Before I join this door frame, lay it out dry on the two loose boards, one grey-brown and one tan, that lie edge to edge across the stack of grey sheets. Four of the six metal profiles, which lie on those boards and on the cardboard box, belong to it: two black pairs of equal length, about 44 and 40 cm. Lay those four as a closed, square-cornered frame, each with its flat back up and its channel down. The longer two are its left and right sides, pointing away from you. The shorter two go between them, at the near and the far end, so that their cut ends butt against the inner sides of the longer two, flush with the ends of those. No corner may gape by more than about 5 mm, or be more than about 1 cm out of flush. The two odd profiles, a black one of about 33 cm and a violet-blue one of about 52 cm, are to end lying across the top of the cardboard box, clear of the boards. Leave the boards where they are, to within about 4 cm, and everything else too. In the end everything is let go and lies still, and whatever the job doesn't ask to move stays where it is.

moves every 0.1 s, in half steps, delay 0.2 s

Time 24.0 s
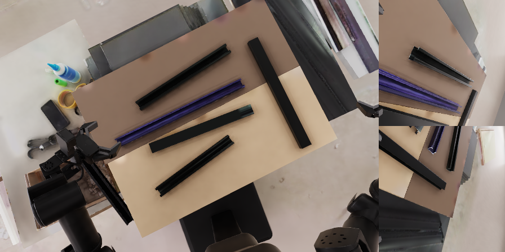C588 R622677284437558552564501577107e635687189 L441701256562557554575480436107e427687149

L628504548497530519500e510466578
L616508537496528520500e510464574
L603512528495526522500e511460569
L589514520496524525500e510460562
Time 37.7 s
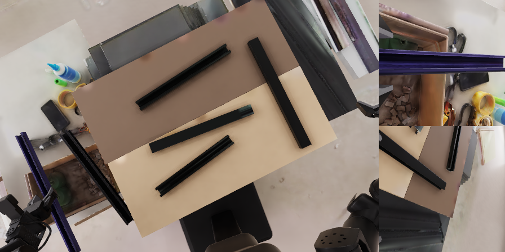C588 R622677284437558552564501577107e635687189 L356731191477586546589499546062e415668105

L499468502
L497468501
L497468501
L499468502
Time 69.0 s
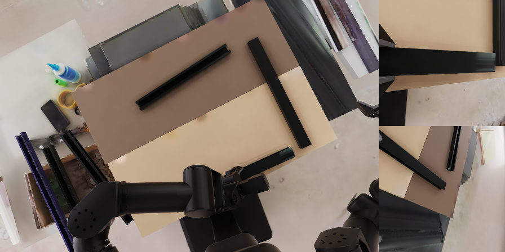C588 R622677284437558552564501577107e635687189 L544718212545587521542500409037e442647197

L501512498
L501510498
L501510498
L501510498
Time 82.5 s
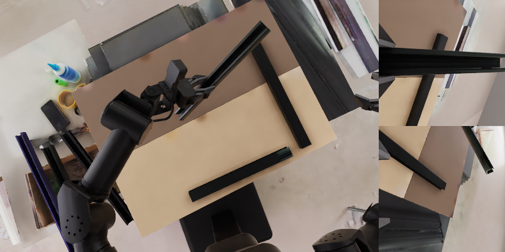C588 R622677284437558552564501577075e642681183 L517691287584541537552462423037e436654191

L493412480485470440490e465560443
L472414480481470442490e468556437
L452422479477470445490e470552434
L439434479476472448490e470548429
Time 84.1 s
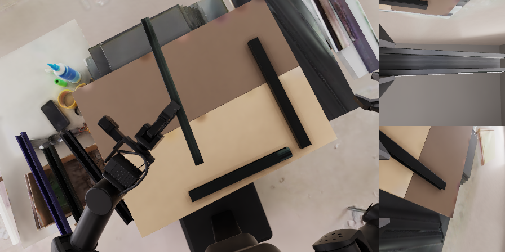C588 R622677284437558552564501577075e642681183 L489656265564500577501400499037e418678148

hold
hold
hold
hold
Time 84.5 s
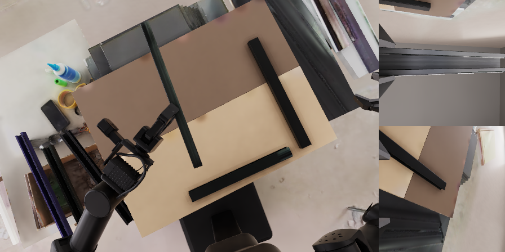C588 R622677284437558552564501577075e642681183 L489656265564500577500400500037e418678147

R497500501e500500500
R488502505501498503500e496502503
R475504509503496506500e495504504
R460504515504494509500e492508507
R449504518504494514500e490510510
R437502521505492516500e486512513
R427500522506490519500e485514515
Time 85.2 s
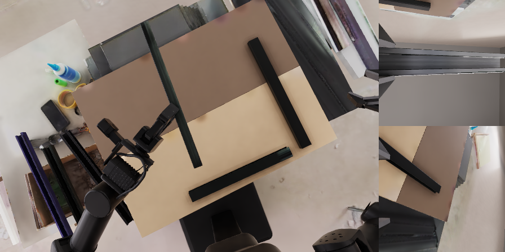C588 R615677286432552551561502579075e641682185 L489656265564500577500400500037e418678147

R414496524507490522500e482514517
R405492524506490526500e479516518
R397486522506490531500e477518522
R394480520505490532500e474518523
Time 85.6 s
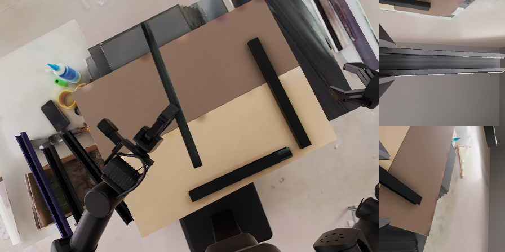C588 R598676291421538548555508583075e638684188 L489656265564500577500400500037e418678147

R389474517502492535500e472516526
R385466515499492536500e471516528
R384460513497492539500e471514530
R385454511494494540500e469514529
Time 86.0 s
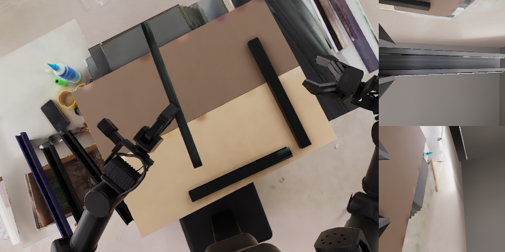C588 R576671295412517544547519586075e633687192 L489656265564500577500400500037e418678147

R388454506490494540500e466514529
R392450503485492540500e465512531
R394450502481494540500e464510533
R397452502477494538500e462510532
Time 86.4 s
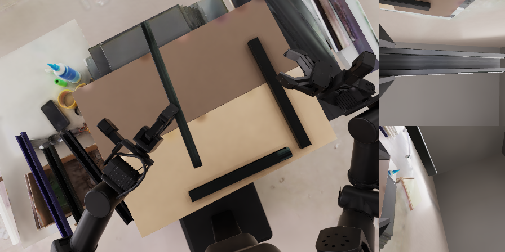C588 R554661297409493541535537586075e626690198 L489656265564500577500400500037e418678147

R400458496472492535500e462508532
R404462496467490532500e461504534
R408468494464490528500e461502534
R409476492463488523500e462502532
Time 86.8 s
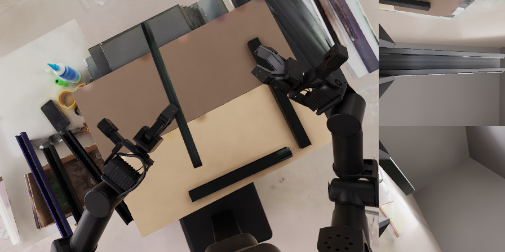C588 R534652297411478540519562576075e620691204 L489656265564500577500400500037e418678147

R407484487461486518500e462500532
R409490483458484514500e465498531
R412496478460482510500e466496529
R415502472460482506500e467496528
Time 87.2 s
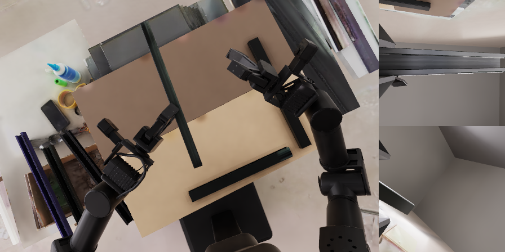C588 R517649295411477539503583555075e613692210 L489656265564500577500400500037e418678147

R418506467462482502500e469496524
R422510463464480499500e470496522
R428514461465480497500e473494522
R435514461470480497500e473494520
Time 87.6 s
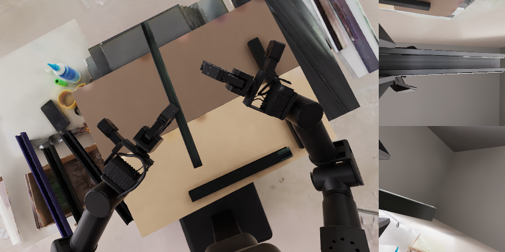C588 R501651289407486533496596529075e607691215 L489656265564500577500400500037e418678147

R442514460473480495500e477494517
R450514462477484492500e480494516
R459510467482486495500e483494514
R467508469487486495500e485496510
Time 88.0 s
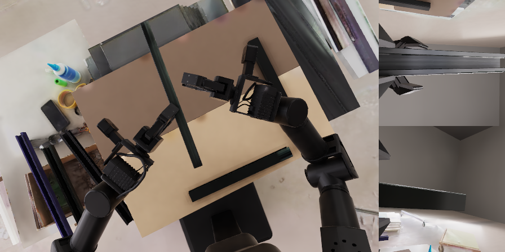C588 R490655281403496523498600508075e603690218 L489656265564500577500400500037e418678147

R476508478490490497500e489496508
R484502487494496499500e494498503
R494500494e496500503
R497496496
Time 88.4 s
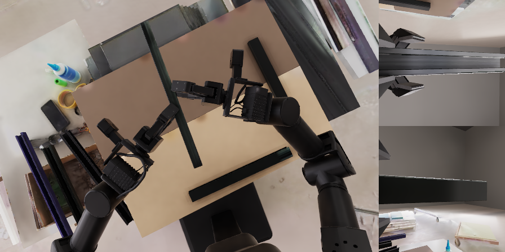C588 R485657277401500517500600500075e601689220 L489656265564500577500400500037e418678147

R497496496
R496498498
R498498499
hold
hold
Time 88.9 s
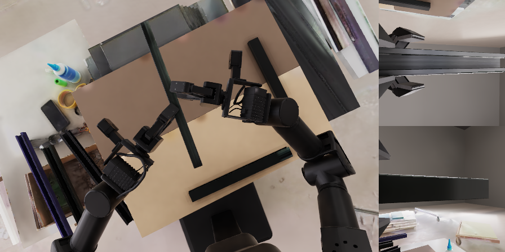C588 R485656277401500517500600500075e601689220 L489656265564500577500400500037e418678147

hold
R500500500500498500460
R500500500500498500460
R500500500500500500460
R501500498500500500460
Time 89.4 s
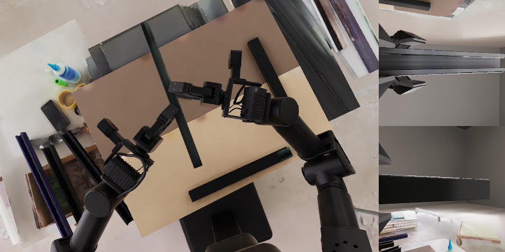C588 R484656277401500516500600500045e600689220 L489656265564500577500400500037e418678147

R501498498500500500464
R500500500500500500464
R500500500500500500464
hold
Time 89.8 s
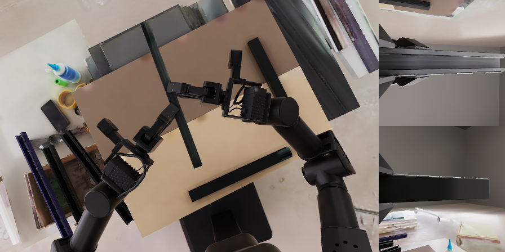C588 R485656277401500516500600500037e600689220 L489656265564500577499400500037e418678147

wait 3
L500502500499500502538
L500502500499500502538
L500500500500500500533
L500500500500500500514
hold
hold
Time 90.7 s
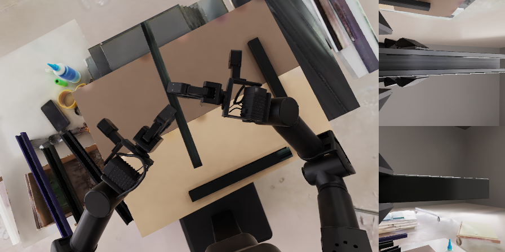C588 R485656277401500516500600500037e601689220 L489656265564500577500400500073e418678147

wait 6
L496500495501500503500e500502496
L484500487502500513500e500504487
L469502474502500526500e498506474
L448508465501496537500e499508463
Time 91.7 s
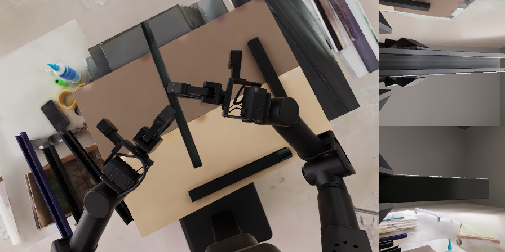C588 R485656277401500516500600500037e601689220 L488656264564502577504400499073e418678146

L430516460500492543500e499508456
L417526460498488546500e498508453
L413530463496486546500e499506456
L424526468495488538500e499504463
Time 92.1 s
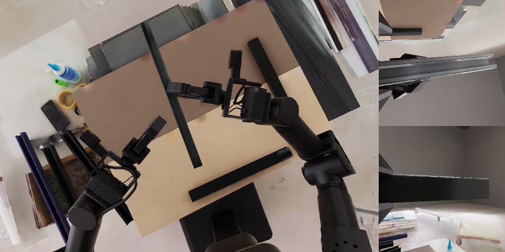C588 R485656277401500516500600500037e601689220 L476660256557522579535406501073e418679139

L448516479497492523500e500502475
L477506492500496509500e499502488
L495504497
hold
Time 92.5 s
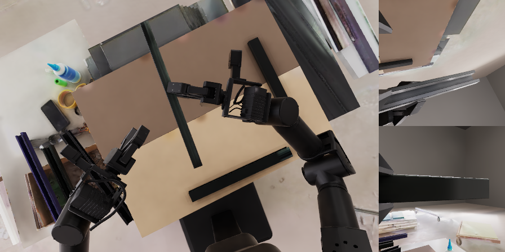C588 R485656277401500516500600500037e601689220 L465663252547533582551414506073e417680134

hold
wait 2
L491516495497498505500e503504495
L467558482488492518500e510512478
L430612460475486534500e518522458
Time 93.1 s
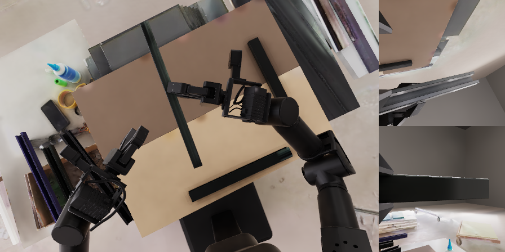C588 R485656277401500516500600500037e601689220 L464665252546535582553415506073e418681132

L395656434464480546500e527528437
L361682403455474555500e533528422
L339688368446470562500e538524412
L334672340442468562500e539514410
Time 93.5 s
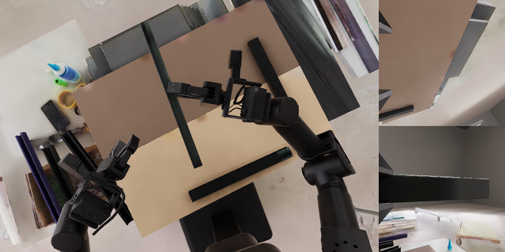C588 R485656277401500516500600500037e601689220 L444693239518564575575442532073e422684123

L346636331444472554500e536506417
L379594349452478542500e529500434
L425554399470486527500e519498456
L474524456488494509500e509498480
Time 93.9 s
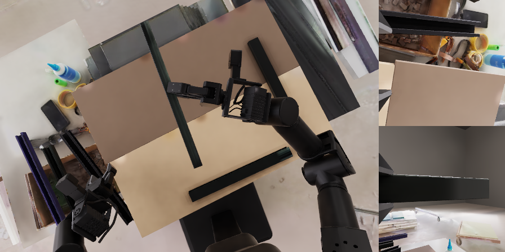C588 R485656277401500516500600500037e601689220 L412720208474586544580494560073e428686109

L495508488
hold
hold
hold
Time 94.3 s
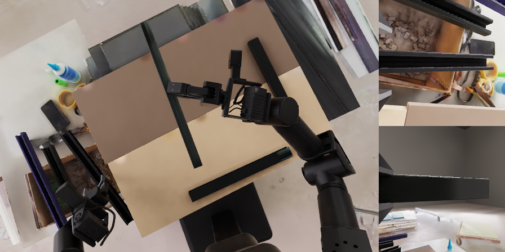C588 R485656277401500516500600500037e600689220 L409723202469587539579500562073e429686105

R494498499504500500490e500496504
R480492499516498500490e498484517
R465484497531496496490e494468536
R454480498544492494490e491450550
R448482495555488491490e491436559
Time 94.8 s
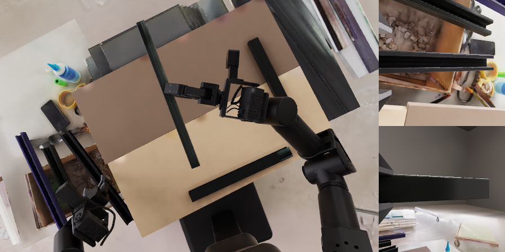C588 R481655276401499515501599511037e600685224 L409723202469587539578500562073e430686105

R451492499564486487490e494422562
R461502502569482482490e496410562
R480518512567478477490e499402556
R502530526565478471490e503398549
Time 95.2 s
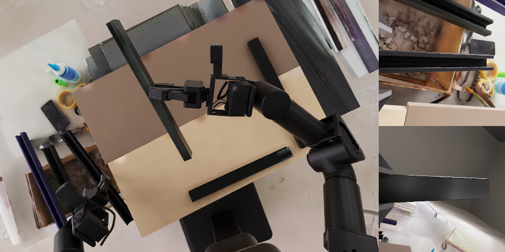C588 R471655275400503505505585553037e599672234 L409723202469587539578500562073e430686105

R526538544561480467490e509398539
R547538557553482465490e512404529
R562532567544486465490e512414520
R567522565535492469490e514426512
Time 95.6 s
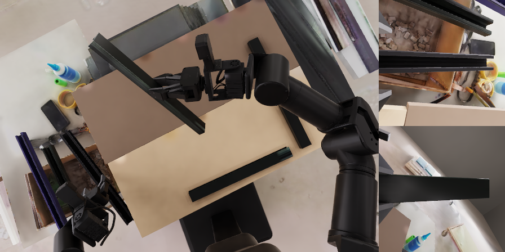C588 R475664281403525494509554584037e600654242 L409723202469587539578500562073e430686105

R559512555524496477490e513444505
R540506535512498486490e508466502
R517498518506500494490e502486501
R503496506
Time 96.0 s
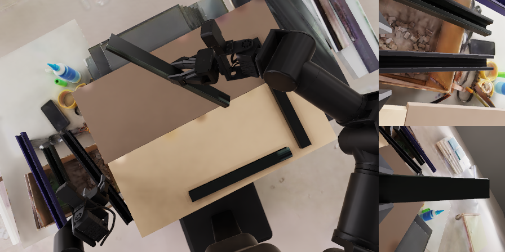C588 R486668292410543495512536593037e602642244 L409723202469587539578500562073e430686105

R501496503
hold
hold
hold
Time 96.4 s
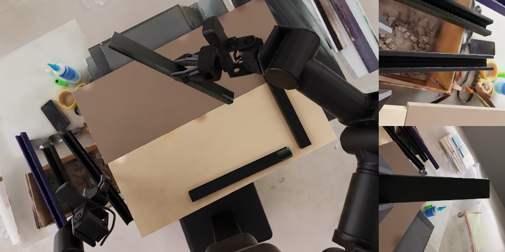C588 R487668292410544496513535593037e601641244 L409723202469587539578500562073e430686105

R495504504e495500502
R488526514505496498490e482502504
R481556524512488495490e461502509
R480584528517482489490e445502509
R485604528524476481490e432500509
R498614521530466473490e424500507
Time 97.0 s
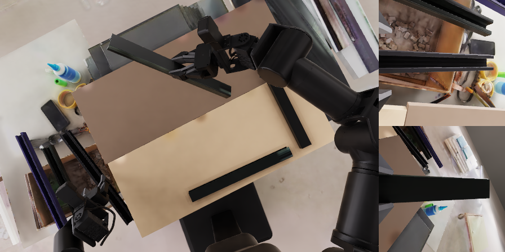C588 R484677297412546492506527596037e595642245 L409723202469587539578500562073e430686105

R516616513533458463490e421498503
R534608509533456459490e425496501
R548590508531456455490e431494497
R558570511526458455490e439494495
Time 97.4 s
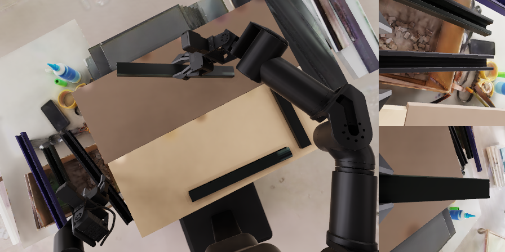C588 R487700299429568482481506598037e581642246 L409723202469587539578500562073e430686105

R551544511520468463490e451496494
R536524510513482475490e472496497
R515508506506494489490e489498499
R504502502
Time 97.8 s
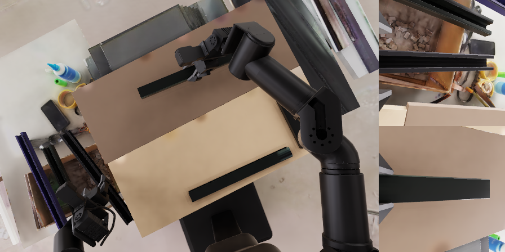C588 R496710301454586479459500591037e572641245 L409723202469587539578500562073e430686105

hold
hold
hold
hold
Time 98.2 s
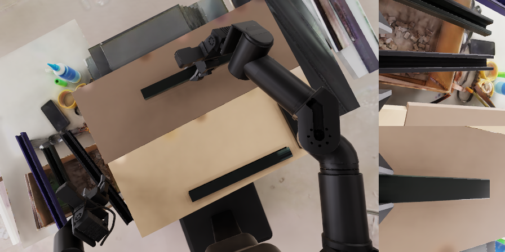C588 R497710301455587479459500591037e571641245 L409723202469587539578500562073e430686105

R500510500
R498518499
R496522498499498502490
R496520498
R499516497
R499514497
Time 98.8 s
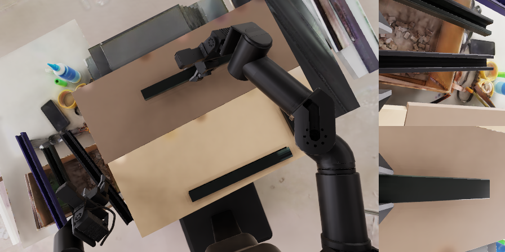C588 R496713301454586479458500591037e570643245 L409723202469587539578500562073e430686105

R500514500
R500516500
R501514498
R499512497
